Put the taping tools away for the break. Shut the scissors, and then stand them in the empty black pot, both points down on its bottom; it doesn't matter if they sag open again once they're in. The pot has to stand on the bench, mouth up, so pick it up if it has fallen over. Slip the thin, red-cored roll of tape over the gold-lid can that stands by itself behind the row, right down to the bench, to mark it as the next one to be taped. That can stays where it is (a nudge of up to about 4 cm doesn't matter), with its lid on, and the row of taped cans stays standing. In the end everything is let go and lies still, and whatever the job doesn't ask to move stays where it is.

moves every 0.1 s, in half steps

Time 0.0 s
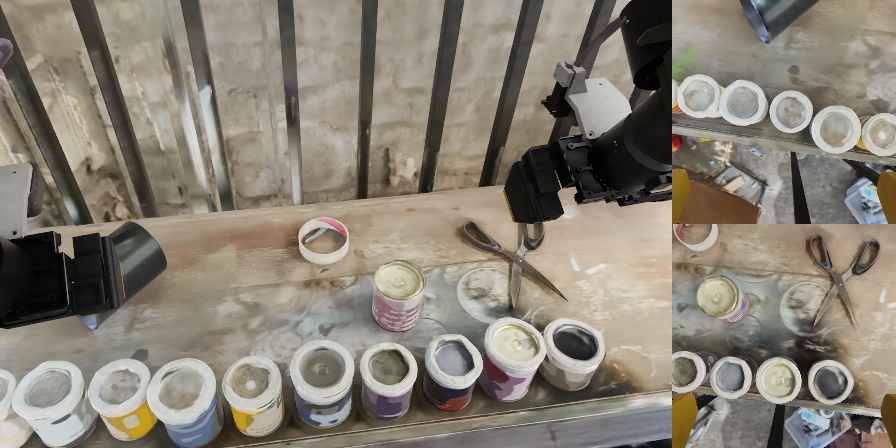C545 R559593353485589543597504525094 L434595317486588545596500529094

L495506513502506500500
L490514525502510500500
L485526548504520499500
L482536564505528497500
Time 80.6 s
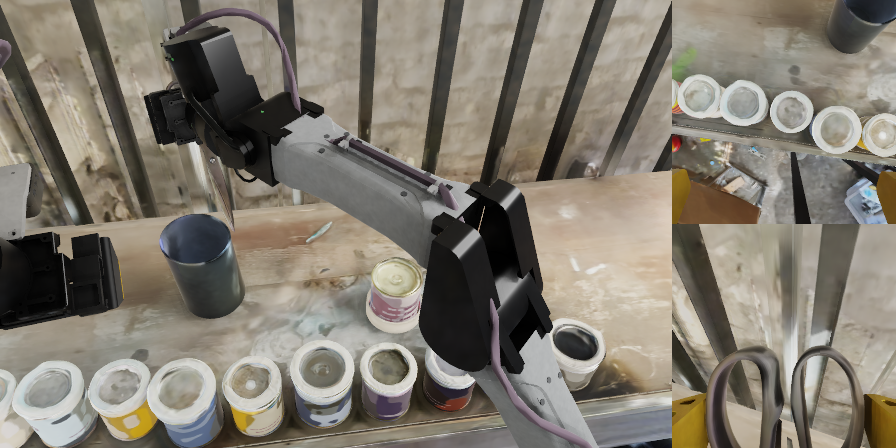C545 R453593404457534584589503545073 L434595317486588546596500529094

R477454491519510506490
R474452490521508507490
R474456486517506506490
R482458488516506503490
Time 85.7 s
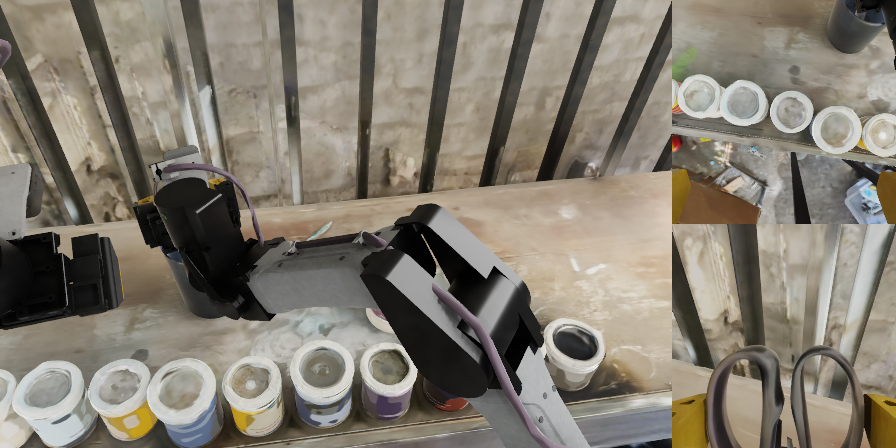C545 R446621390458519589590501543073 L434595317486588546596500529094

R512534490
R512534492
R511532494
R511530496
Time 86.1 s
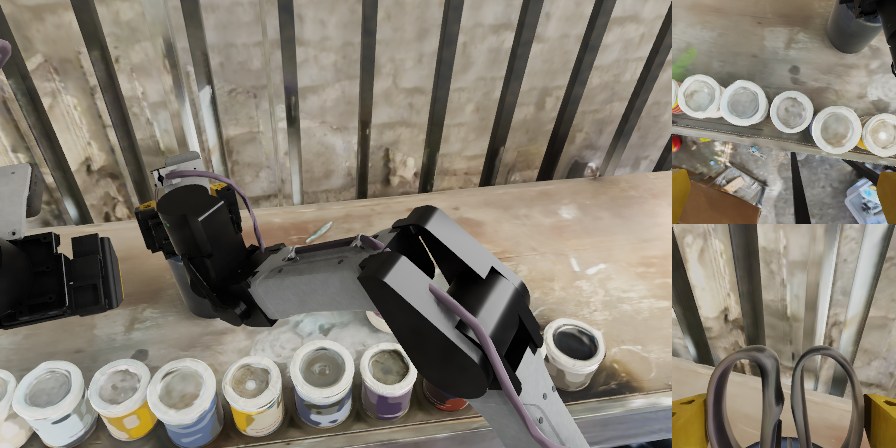C545 R446623390458519589590501543073 L434595317486588546596500529094

R511530496
R511528496
R511528496
R506512499500502500490
R502496502501502504490
R500496502
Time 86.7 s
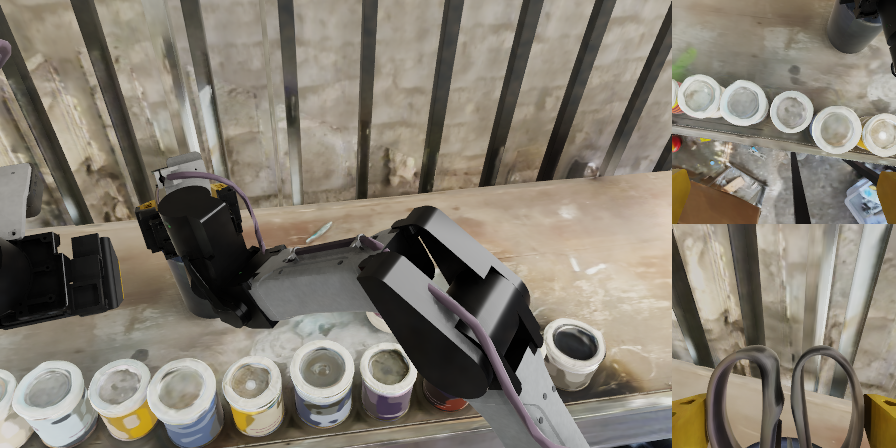C545 R446622390458518589590502543073 L434595317486588546596500529094

hold
hold
hold
R502500502500502502522
R502498502500502502522
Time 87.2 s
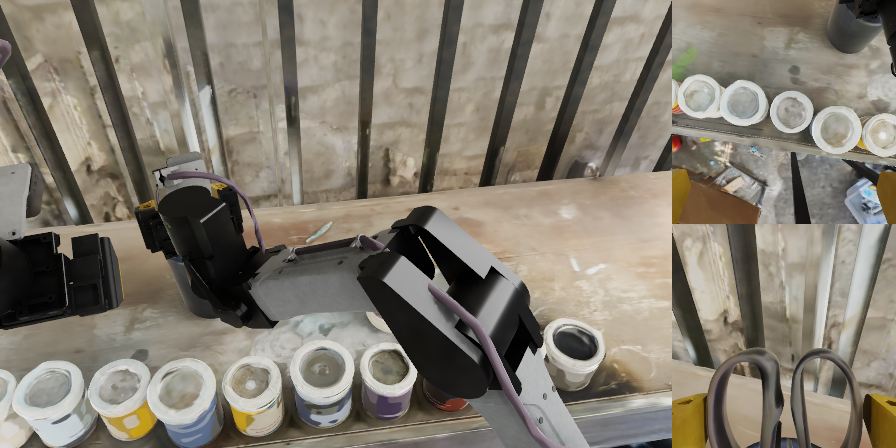C545 R446622390458518589591502542075 L434595317486588546596500529094

R500500502500502500519
hold
hold
hold
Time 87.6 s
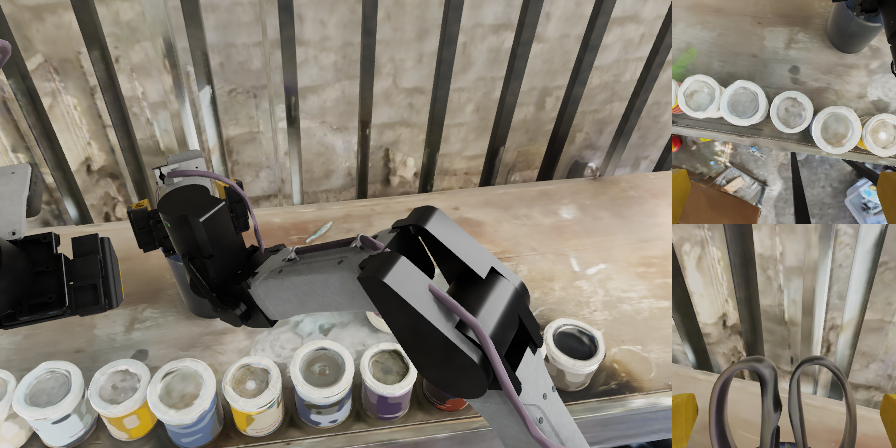C545 R446622390459517590591502541093 L434595317486588546596500529094

R501504494
R504502491
R511496476
R519490461
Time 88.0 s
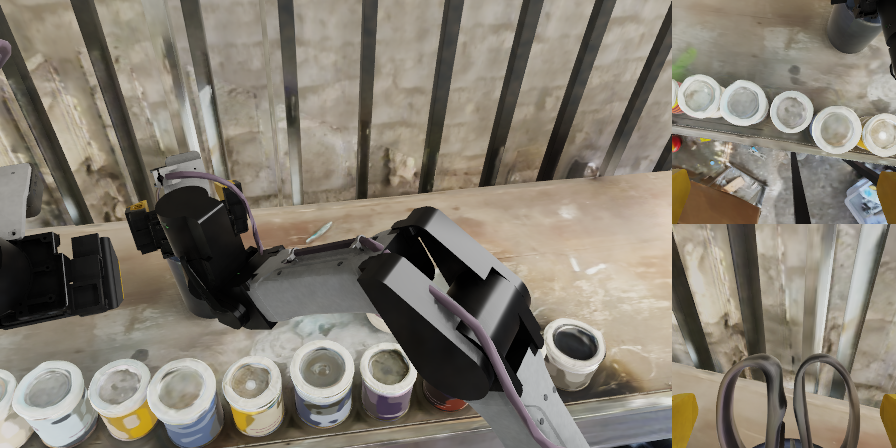C545 R446621388459517589591502542093 L434595317486588546596500529094

R532482439
R536474430
R533480444
R533484452
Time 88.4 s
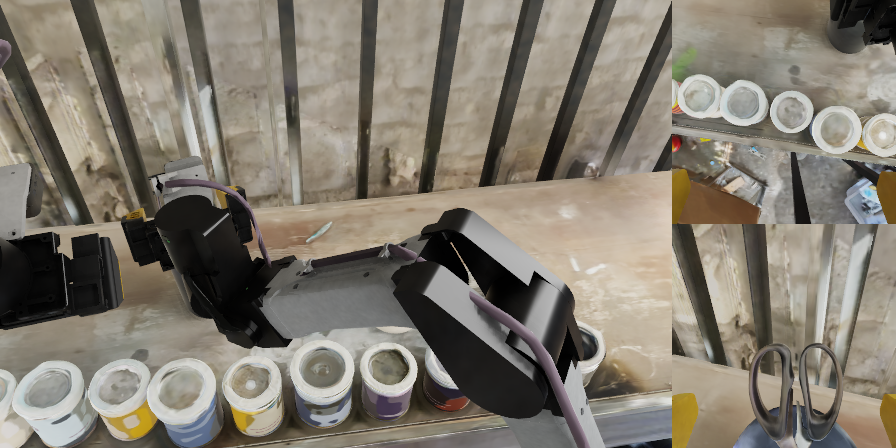C545 R450615378457516589590503543093 L434595317486588546596500529094

R533496460
R531502462
R526502465
R525504471
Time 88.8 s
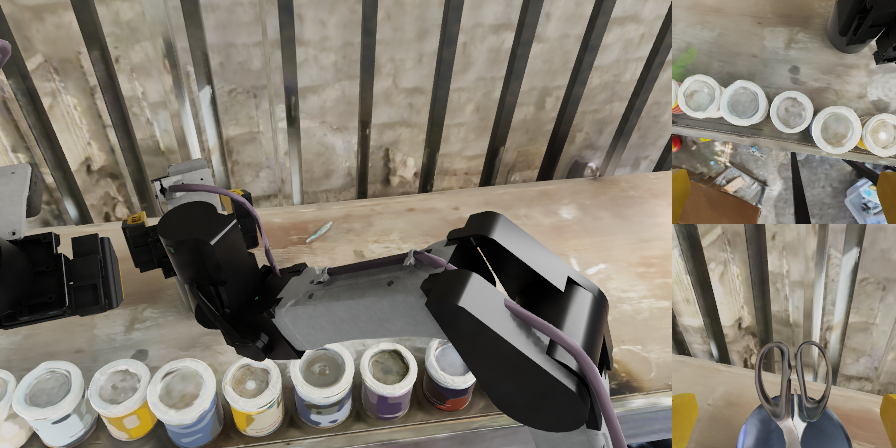C545 R452611372458515589591504542093 L434595317486588546596500529094

R523510478497502495500
R520514482497502495500
R520516482495500493500
R519516480495500493500
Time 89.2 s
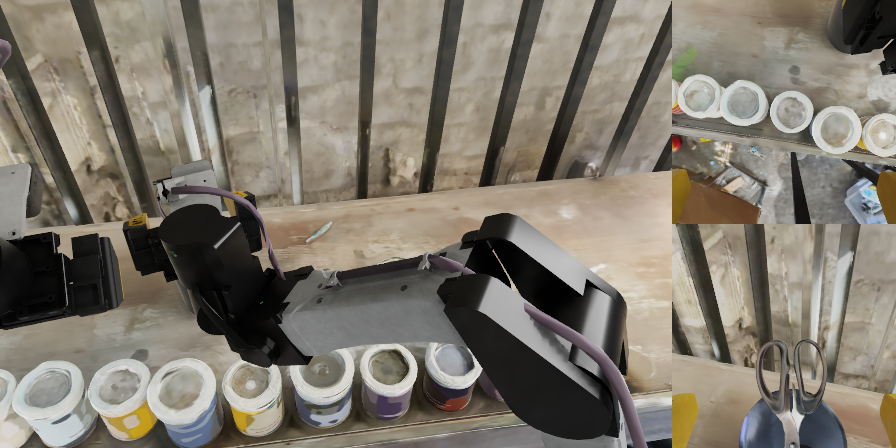C545 R454610370458515590591504542093 L434595317486588546596500529094

R518512482497500493500
R516512483
R515518489497500493500
R514522493497500493500
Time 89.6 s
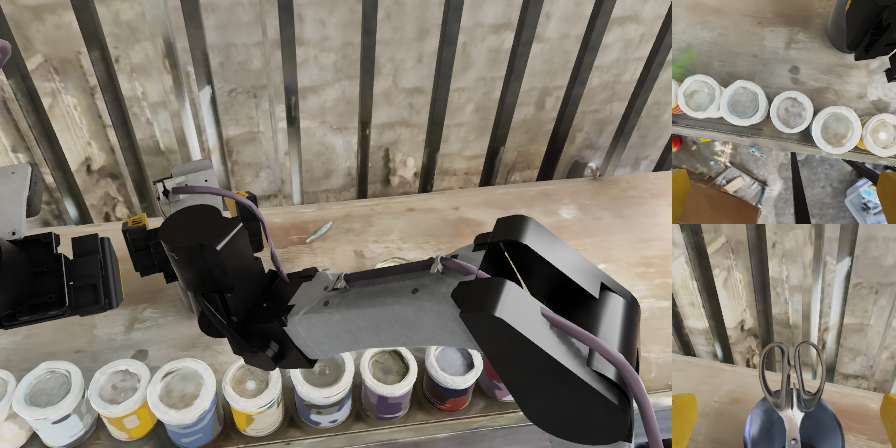C545 R455608368458514589591504542093 L434595317486588546596500529094

R513524495495500493500
R511524494495500493500
R511522494497500493500
R511520494
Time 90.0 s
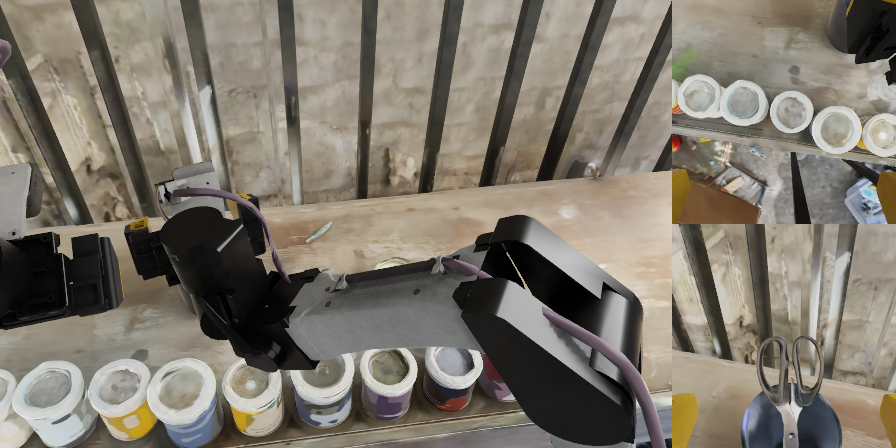C545 R455609368458516589591503542093 L434595317486588546596500529094

R509516496
R504510499
hold
hold
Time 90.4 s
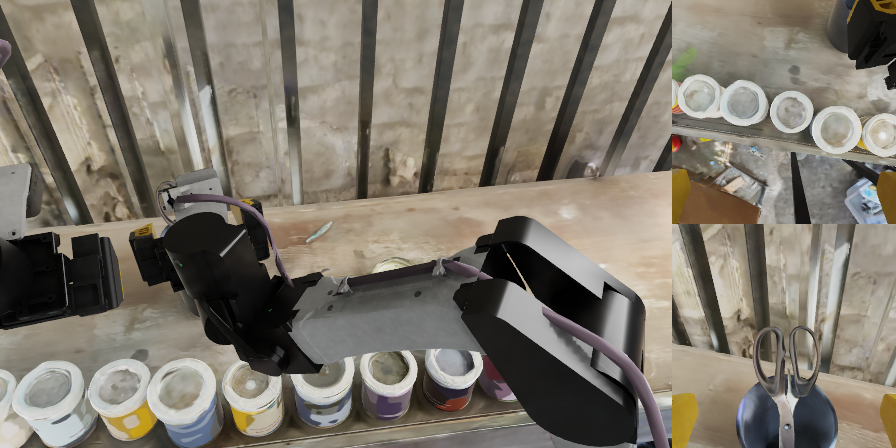C545 R456611367458517589591502542093 L434595317486588546596500529094

hold
hold
hold
hold
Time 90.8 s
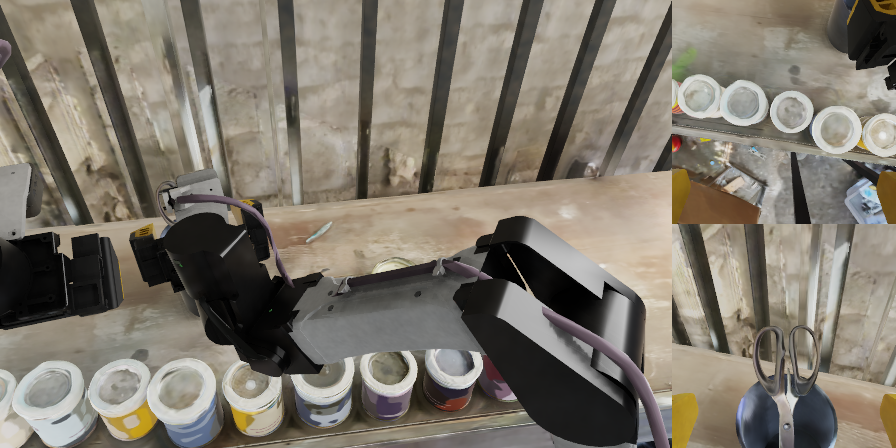C545 R456611367458517589591502542093 L434595317486588546596500529094

hold
hold
hold
hold
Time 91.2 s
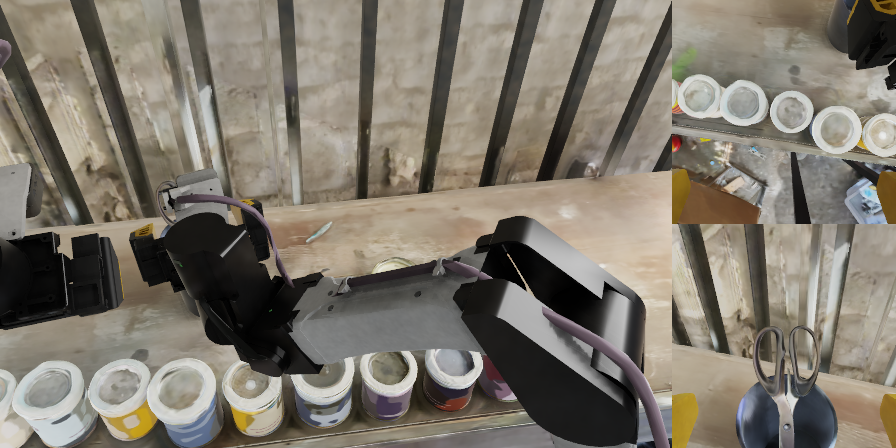C545 R456611367458517589591502542093 L434595317486588546596500529094

hold
hold
hold
hold
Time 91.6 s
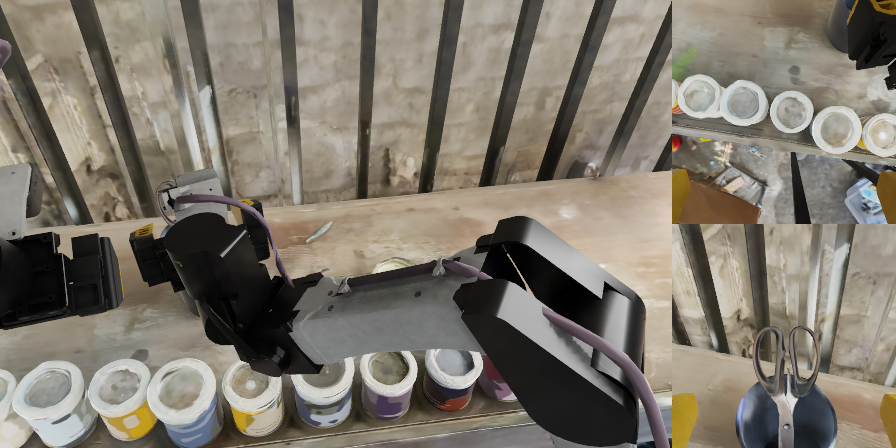C545 R456611367458517589591502542093 L434595317486588546596500529094

done
